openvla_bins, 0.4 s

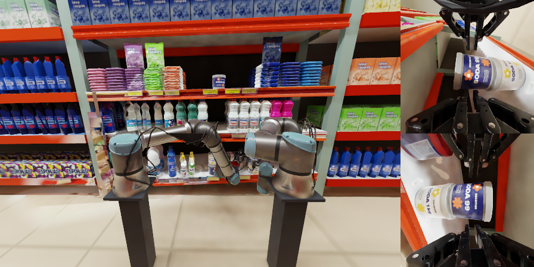R 504 210 1158, 35 -3 94, 9 -99 -7, 16. L 390 188 1233, 84 4 54, -9 99 7, 15. Camera 277, -2 -97 -25

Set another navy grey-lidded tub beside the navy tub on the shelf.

132 126 134 128 128 128 44 132 126 134 128 128 128 45
